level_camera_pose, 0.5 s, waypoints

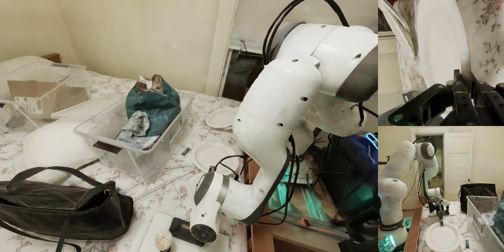R 151 621 418, 23 46 86, -13 89 -44, 11. Camera 692, 5 64 77, 100 -7 0
R538655355523546586487589456011

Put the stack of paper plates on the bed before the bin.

R540657354522546586489589455000
